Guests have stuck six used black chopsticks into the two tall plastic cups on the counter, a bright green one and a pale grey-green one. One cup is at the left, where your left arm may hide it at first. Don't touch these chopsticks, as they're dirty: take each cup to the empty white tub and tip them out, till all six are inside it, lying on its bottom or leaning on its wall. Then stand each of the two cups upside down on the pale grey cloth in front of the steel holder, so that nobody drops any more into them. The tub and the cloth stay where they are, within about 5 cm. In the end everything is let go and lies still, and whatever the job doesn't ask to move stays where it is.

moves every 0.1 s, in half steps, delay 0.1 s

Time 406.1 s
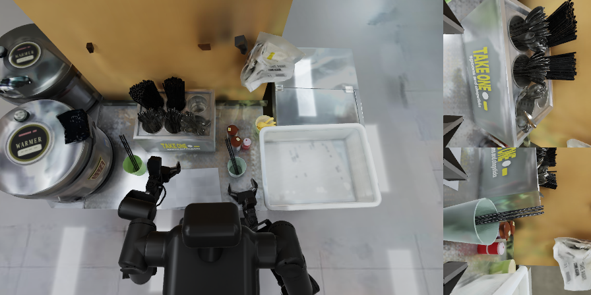C572 R518810309478514596597506522107e567761194 L433778326511558581599500486107e417772212

R495512495e501506510
hold
hold
hold
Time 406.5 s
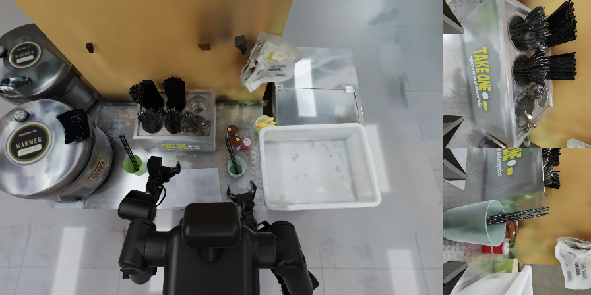C572 R517812309478513597597506522107e567762196 L433778326511558581599500486107e417770208

hold
L489514493513490504500
L476530487525478507500
L478560469521476507500
L477562467519478510500e475440417
L473566465521478507500e468450444
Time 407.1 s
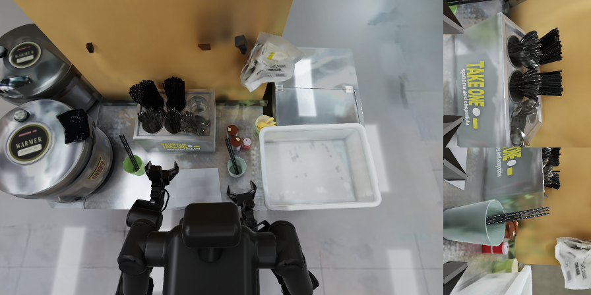C572 R517812309478513597597506522107e568762196 L426782325492539592599508506107e417762192

L467568466525480507500
L480552474510488503500
L477546477508492501500e478490499
L459540481521488503500e469494506
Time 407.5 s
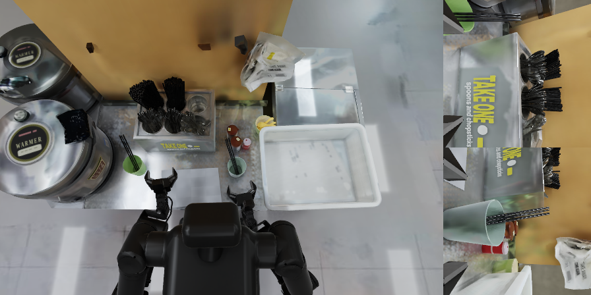C572 R517812309478513597597506522107e568762196 L420790320480524595598509518107e414757186

L456560474517490506500
L455554478515492506500
L449550481515494504500
L443550481515494504500e478514529
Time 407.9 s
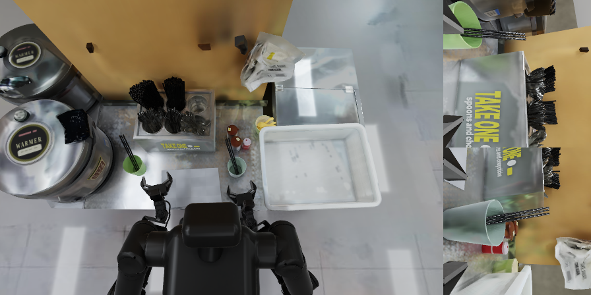C572 R517812309478513597597506522107e568762196 L411800315474511596596509525107e411758189

L460536487508494503500e471510526
L461534493504500501500
L451534492506502497500
L440542490504500499500
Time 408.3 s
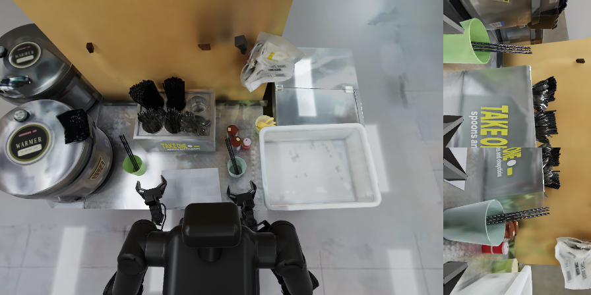C572 R517812309478513597597506522107e568762196 L401808313472505596596507527107e408760193

L455528494
L461524497502500500500
L464520499
L465520497502500500500
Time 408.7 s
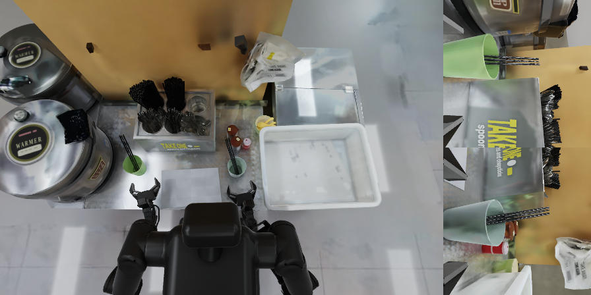C572 R517812309478513597597506522107e568762196 L393814312473504596596506527107e407762197

L473514497
L478512499
L482508500502500500500
L484506500
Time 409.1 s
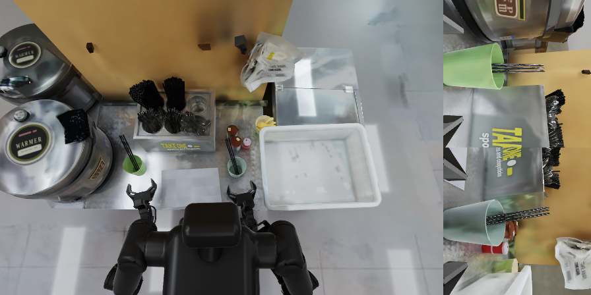C572 R517812309478513597597506522107e568762196 L389816311473502596596506527107e406763200

L486508500
L488506500
L488506500502502500500e490502513
L488506500e490502513
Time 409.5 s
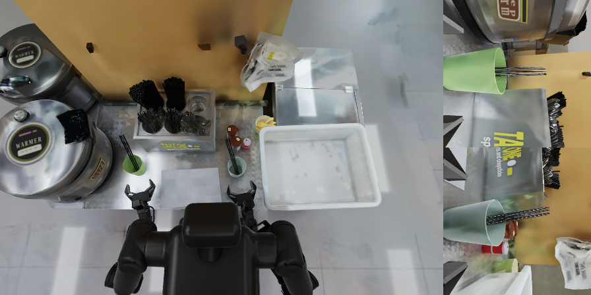C572 R517812309478513597597506522107e568762196 L386817311473501596596505527107e406764201

L496506501
hold
hold
hold
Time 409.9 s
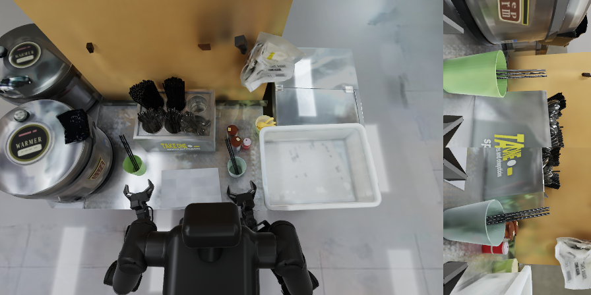C572 R517812309478513597597506522107e567762197 L385818311474501596596505526107e405764203

R499508510502500500500 L497502510
R496516519506502499500 L492504519502500498500
R495518523508502499500 L491504525
R495518523508502499500 L491504525502502498500
R497516521506502497500e499518536 L495504521
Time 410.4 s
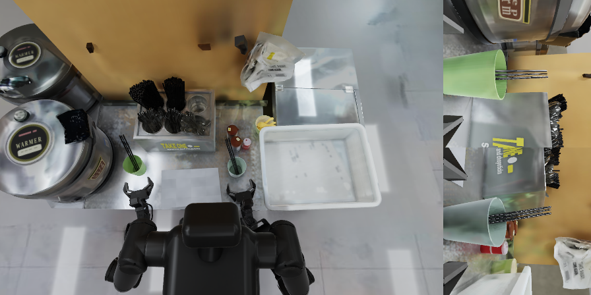C572 R517815312479508597598503521107e565766201 L384819315474501597597503526107e405766206

R495516521506502499500e499518540 L492504519502502498500
R493516523508500499500 L493504523
R495520525508502499500 L491504525502502498500
R495518525508502499500 L491504525
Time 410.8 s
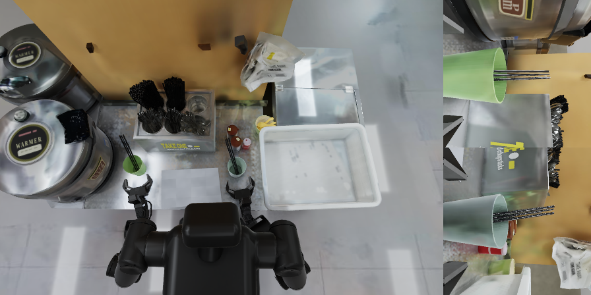C572 R516818317480503598598501520107e563769209 L382820319476500597597501524107e405767211

R497516521506502499500e493514541 L493504521502500498500
R495508523e505510538 L495502523
R492504527 L494502527
R494502529 L494502529
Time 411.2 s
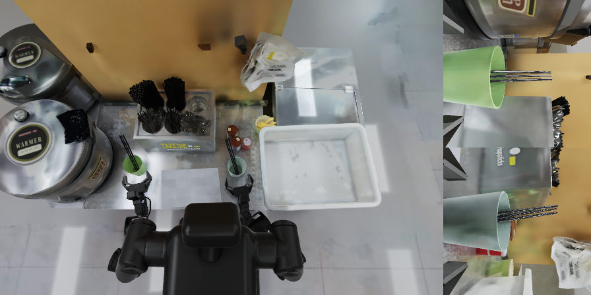C572 R515820321481500598598500519107e561772216 L381820324476500597597500524107e405769215

R494502529 L494502529
R490500530 L494502529
R492500529e506504531 L494502527
R493502523e510504531 L495502523
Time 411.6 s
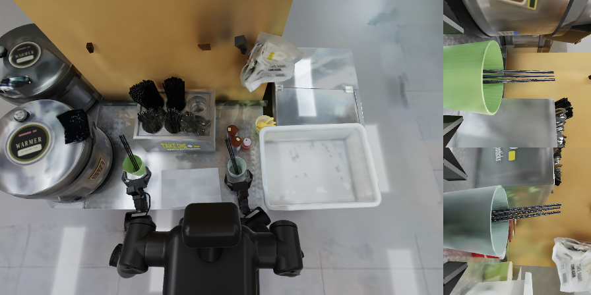C572 R514821327482500598598501518107e560773220 L379820330476500597597500524107e405770219

R494500519 L496502519
R495500511500500500460 L499502510500500500460
R499500504500500500460 L500502502500500500460
R498502500500500500466 L500502500500500500466
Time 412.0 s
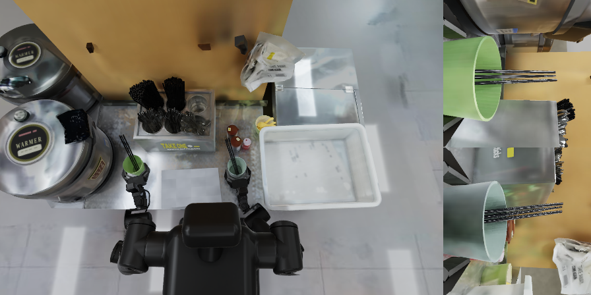C572 R514821330481500598598500519088e561773224 L379820332476499597597500524091e405770222

R498502500500500500477 L502502500500500500475
R498502500498500500477 L502502500500500500474
R498500500498500500477 L502502500500500498474
R502484500498504500490 L507486493
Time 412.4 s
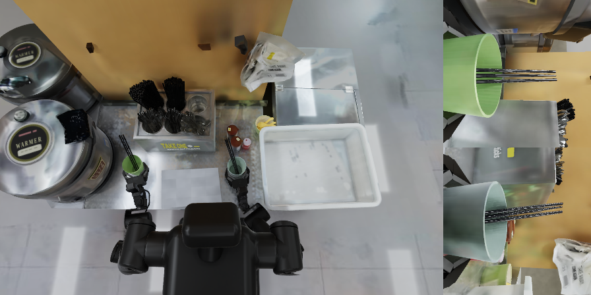C572 R513821330481500598598500519088e562773223 L379820332476499597597500524091e404770220

R506470499498508498490 L512470486
R508440501498516498490 L521442473500500498490
R512420502498522498490 L527422464499500496490
R514406502498522500490e530484466 L545410460499502496490
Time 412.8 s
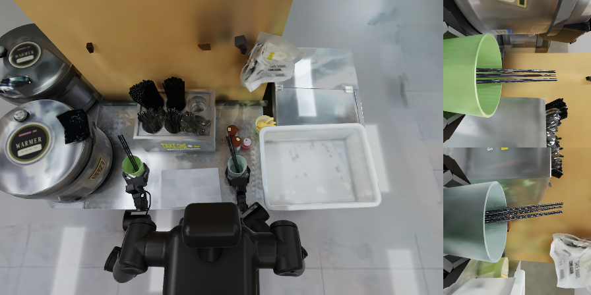C572 R515811330492504600600498508088e565771218 L382810328475501597597498525091e401765210

R519406504494522499490e529484472 L557408458499502496490e483448416
R519412506494514501490 L576414462497504496490e496454426
R525418505494510503490 L584424465498504498490
R537428507494508501490 L593428469498506498490
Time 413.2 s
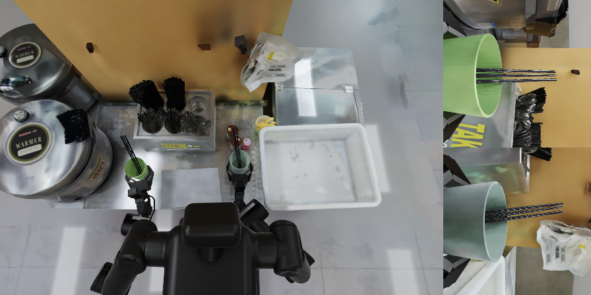C572 R520794331504509599600497496088e570768212 L397793321477503597597497523091e397755196

R536426509494506503490 L595430471496506499490
R542428511494504503490 L598430479492504501490
R548426512495502505490 L599430487490504501490
R566426513497498504490 L600428495490504503490
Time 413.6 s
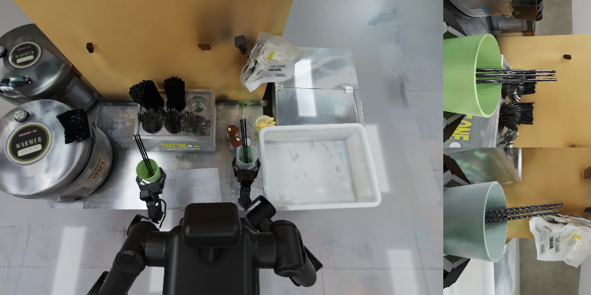C572 R528781333507515599600499494088e578764210 L416780316479509597598499521091e398751189

R580424513499492506490 L599428499490502503490
R584432513501492504490 L591430502490502501490e529524504
R580438513501492504490 L581434503492502501490e536532511
R547466508 L545458502
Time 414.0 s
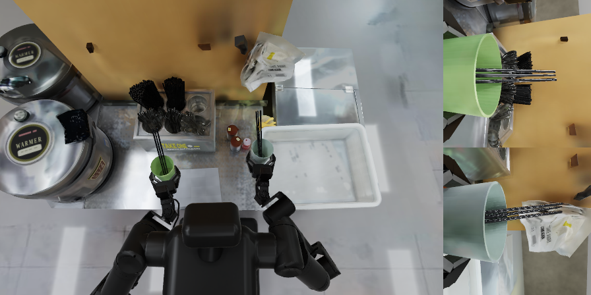C572 R543768336499517599600504500088e588757209 L434768316480517596598505520091e401752189

R518484502 L514480502
R500500498 L500498500
hold
hold
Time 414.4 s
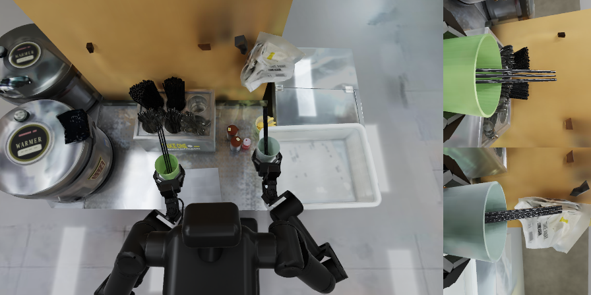C572 R546766336499516599600503500088e591755208 L436766316480517597598504519091e403754189

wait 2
R513496508503502496490e496504503
R551490532508508487490e491510505
R605484559513516476490e481520513
R663476573516526466490e476526517
R715474570513534460490e471530522
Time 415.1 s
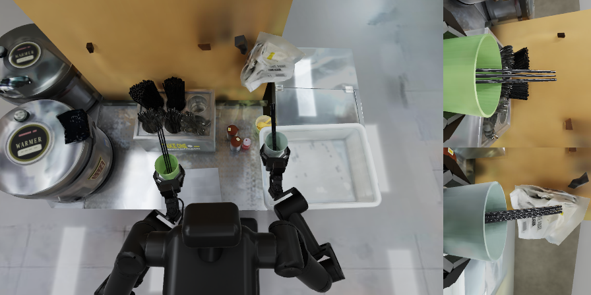C572 R564764346510508599599487491088e588758210 L436766316480517597598504519091e403754189

R755480551505542459490e465534525
R785492517497548464490e461534527
R791512475488552473490e462532529
R780536434482552484490e461530527
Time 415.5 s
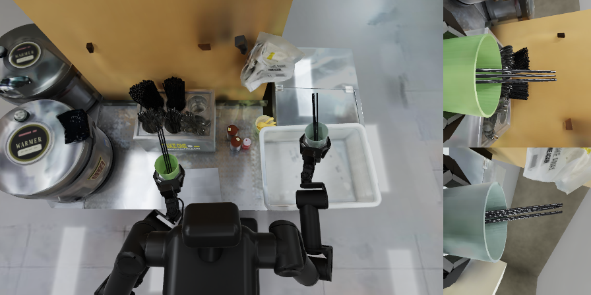C572 R619763350541503591584460463088e581764215 L436766316480517597598504519091e403754189

R742554407481548494490e463526525
R694566395480542503490e467520523
R637564407483532506490e474516518
R579540439491520505490e483510512
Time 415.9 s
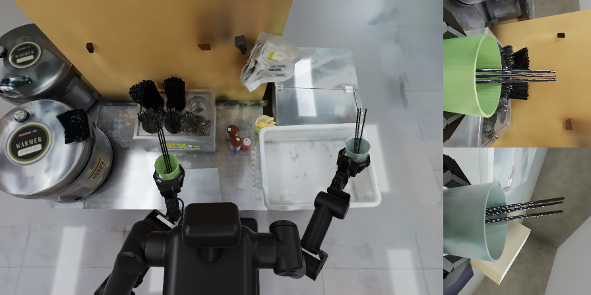C572 R660776331565515574571453448088e575768219 L436766316480517597598504519091e403754189

R531516474498508502490e493504505
R505502495
hold
hold
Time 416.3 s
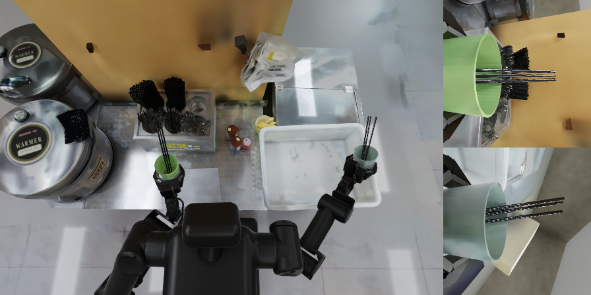C572 R663778328567516572569453446088e573769220 L436766316480517597598504519091e403755190

hold
L504502503500502500490e501502504
L518508512502506498490e506512511
L539518523501510496490e513524522
L561526534501516494490e521536536
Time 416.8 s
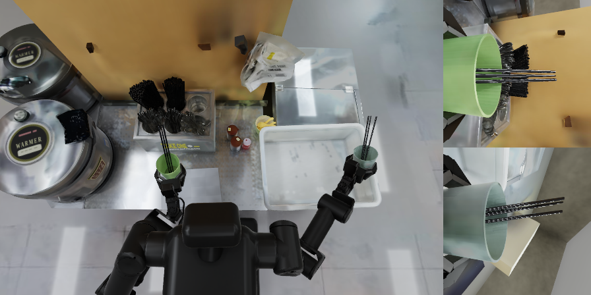C572 R663778328567516572570453446088e573769220 L440768319484516597599503516091e405757193

L585528545503522492490e527546549
L604528553503526490490e531552563
L629522559505532489490e536554576
L652514563509538491490e542554589
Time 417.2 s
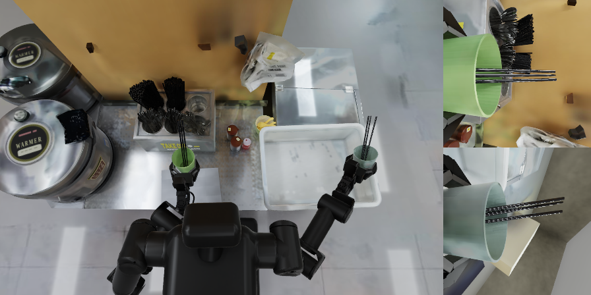C572 R663778328567516572569453446088e573769220 L461773329504514599600496497091e411766204

L672504562511542490490e544550603
L685494556511546494490e546542615
L698482544514552498490e549532623
L704474533516554502490e549520629
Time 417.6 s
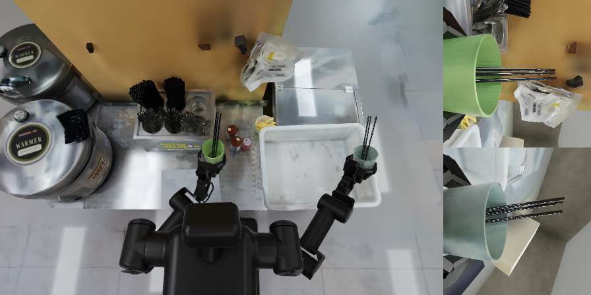C572 R663778328567516572569453446088e573769220 L499773340537506593593493463091e420774226

L702470519519556508490e550508633
L694470504520556513490e550494633
L679476494520554517490e547480629
L662482487523552521490e545470623
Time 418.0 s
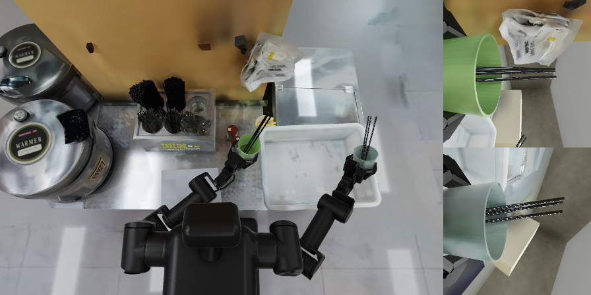C572 R663778328567516572569453446088e573769220 L539768341571500571571507430091e430774251

L641492483524548525490e543460613
L617500482524542529490e540454602
L593508486522536529490e534450590
L572512492520532528490e530450577
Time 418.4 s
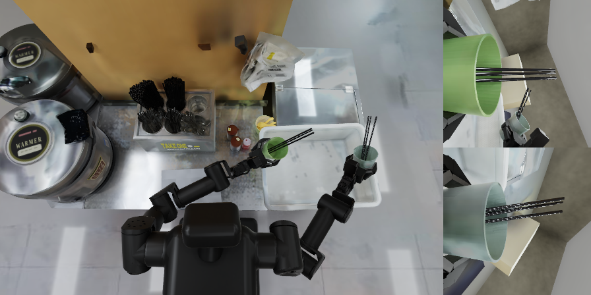C572 R663778328567516572569453446088e573769220 L564768337589506546542531415091e438766272

L552516499518526526490e527454563
L535514505515518522490e520460548
L521512505510512517490e515470534
L511508505507508509490e509482519
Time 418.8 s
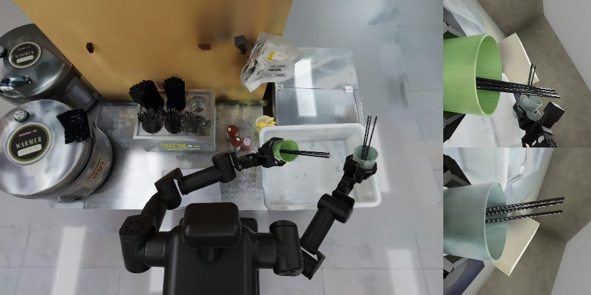C572 R663778328567516572569453446088e573769220 L572771337593516534523545414091e442759282

L504504501e503492508
hold
hold
hold
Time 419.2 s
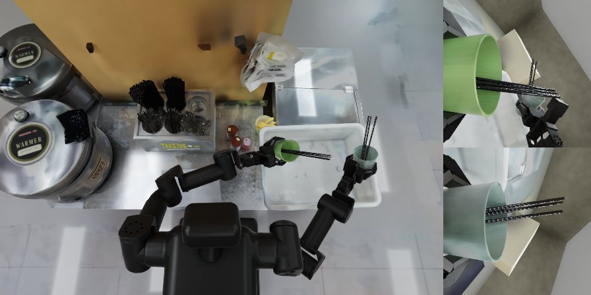C572 R663778328567516572569453446088e574768219 L573772337593517532521547414091e443757285

hold
R501502496489498489490 L500502500515502506490
R501504492477496477490 L500504500530506510490
R499504490472496471490 L500504500536506511490
R497504490474494473490 L497508504536506513490
R497504492472494473490e534474471 L498506500536506513490e492470529
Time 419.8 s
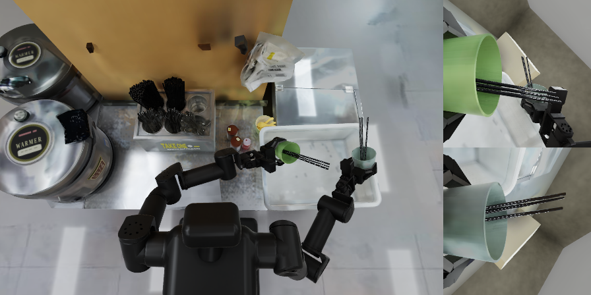C572 R664779326569517571560433457088e578766216 L574772336593516532513568427091e442754288

R499504490472494473490e535472473 L496506503536506513490e492470529
R497502492472494473490 L498508502536508515490
R499506490472496473490 L498506502536506513490
R497504492472494473490 L496504503536506513490
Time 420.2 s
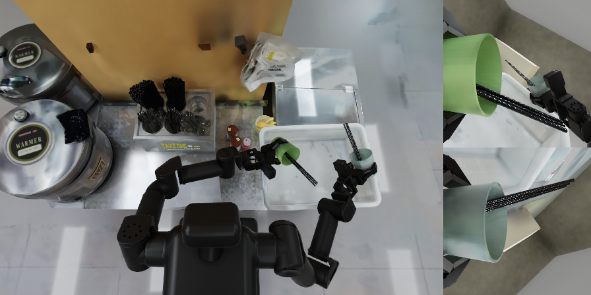C572 R664779324570517569546415474088e584761211 L574773337593517532503585448091e442749292

R497506492472494473490 L496506503536506513490
R497506494472494473490 L498504502536506511490
R496506497472492473490 L498506502536506511490
R496504499470492474490 L499506504536506513490
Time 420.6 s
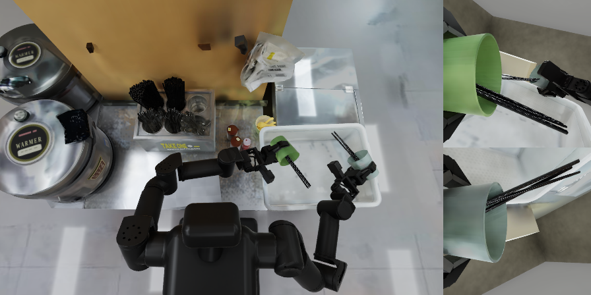C572 R664779323571516569528404493088e589756209 L573774336593517532492596472091e442745295

R498508498470494474490 L498504502536506513490
R498508498472492473490 L500502500536506511490
R497510496471492476490 L500504500536506511490
R499506496470494474490 L500502500536508513490
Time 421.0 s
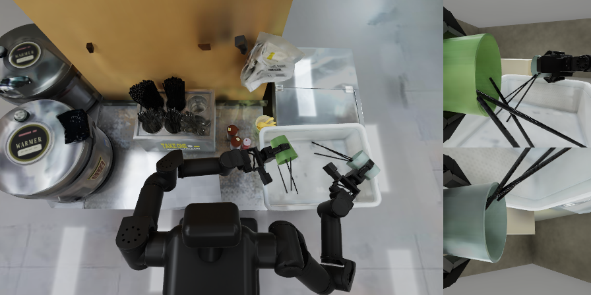C572 R664780322571516569508401515088e596750208 L573775337593517532483598499091e442741298

R498502498472494473490 L498500500536506513490
R495490495472496473490 L497490504538504509490
R497478492472498473490 L495482505536504509490
R491440495478502471490 L488458516537496505490e485492506
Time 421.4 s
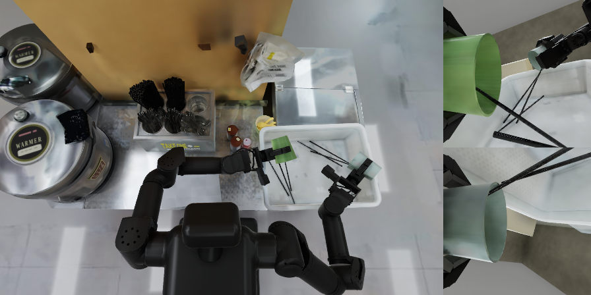C572 R664777321573515567488407534088e602743208 L573773337593516533475593526091e441738300

R491410493482506470490 L481438523536492501490e476496505
R487394494486508472490 L475426526534490497490
R489388491486510472490 L476420529534488497490
R492434497492504485490 L486454516518492500490
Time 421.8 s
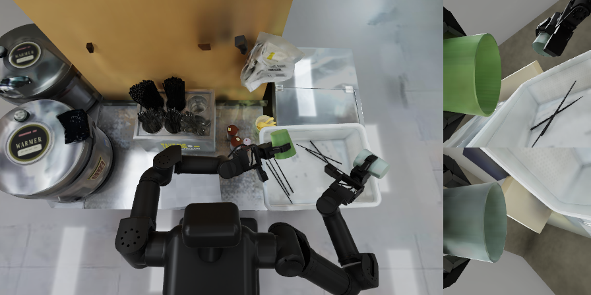C572 R663756319580506560472416546088e608734209 L568759343590506543472583548091e438735301

R494484503 L494488503
R500506498
L496500503
hold
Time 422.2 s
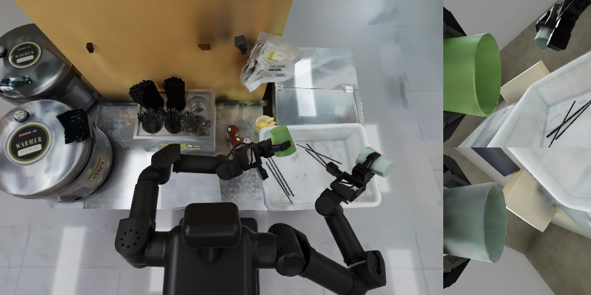C572 R662753319579505561470417546088e611729210 L568757343590505543471582549091e437734302

hold
L499500504
L499500504
hold
L498502502e498504498
L496502499500498498490e495514495
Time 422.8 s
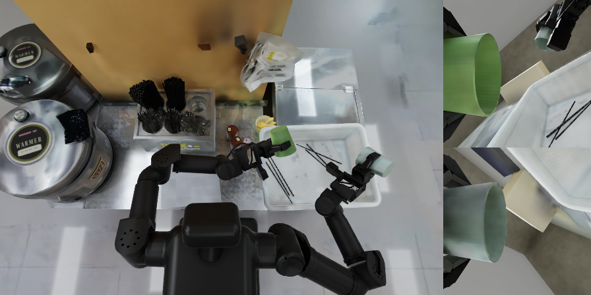C572 R662754319579505561470417546088e611729210 L568757343590505543471582550091e437735302

L493504493497496494490e492526487
L489508489495496493490e489538479
L484510486495494491490e486550472
L476512489494490489490e483560462
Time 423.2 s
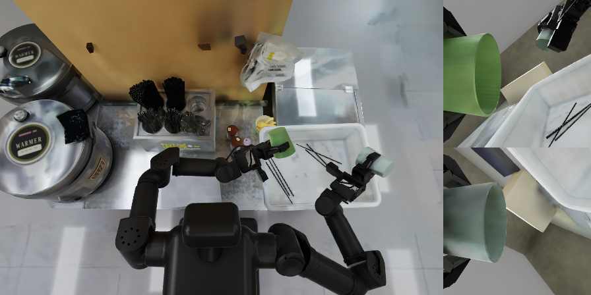C572 R662754319579505561470417546088e611729210 L566759341589502546473584548091e435742298

L470516490492486489490e480568452
L459522495490482489490e476572441
L445526497492480489490e473574431
L432534501493476491490e469574419
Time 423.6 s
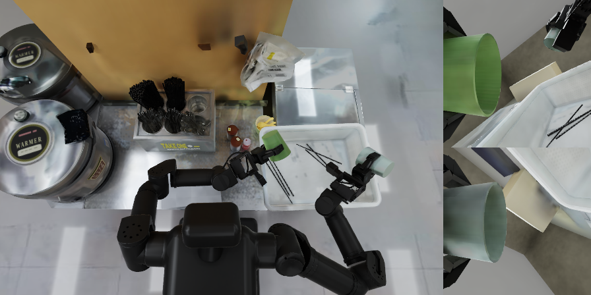C572 R662754319579505561470417546088e611729210 L558762339583497556474587542091e431755286

L418546505491470495490e467572407
L404556505492466499490e466568398
L387564503492464501490e463560388
L373574499493462507490e460550378
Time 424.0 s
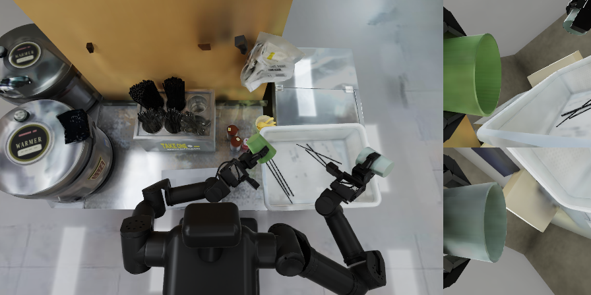C572 R662754319579505561470417546088e611729210 L539772340568499573466588533091e424768267

L361584490494462513490e459540372
L352588479492462519490e458526368
L344590466493460525490e458514366
L342586452494462529490e458500368
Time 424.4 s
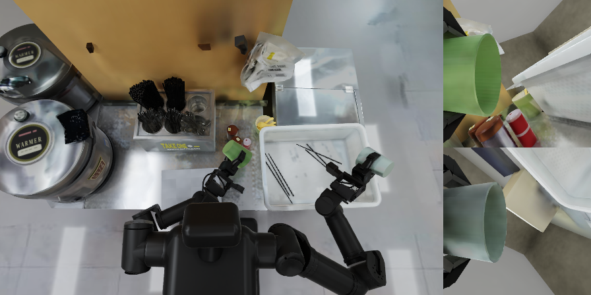C572 R662754319579505561470417546088e611729210 L510788337545508589447582519091e415774242

L343580440494466531490e457486373
L344572432497470535490e457474377
L351560425497474539490e458464384
L360548420497478541490e460456394
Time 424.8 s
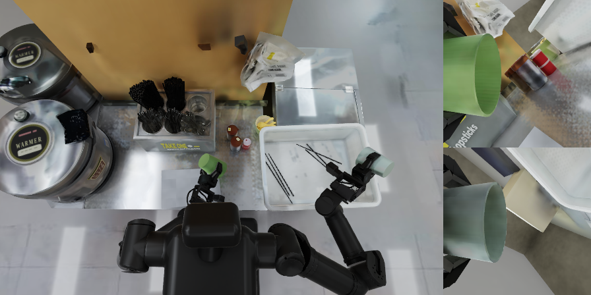C572 R662754319579505561470417546088e611729210 L479802324521517596424565505091e407770218

L372534418497482541490e463450404
L384524421497486539490e465446416
L399514425499490536490e468446428
L414508431499492534490e472448439
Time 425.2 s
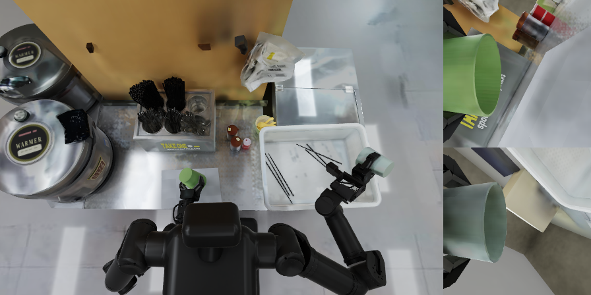C572 R662754319579505561470417546088e611729210 L455807309505521598409541496091e400760201

L429500439500496530490e475452451
L445496449501498524490e479456460
L457494461501498520490e484464470
L470494472500500514490e487472480
